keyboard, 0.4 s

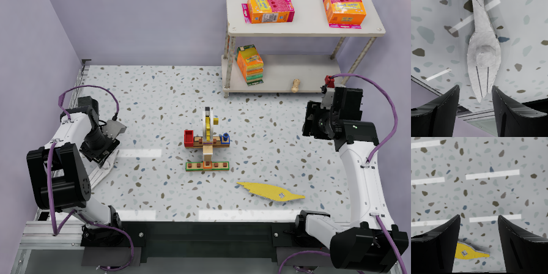R 338 746 452, 2 75 67, 100 5 -8, 49. L -374 894 406, -6 100 2, 84 7 -54, 44. Camera 961, 0 87 49, 100 -1 0

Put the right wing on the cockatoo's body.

L> f6
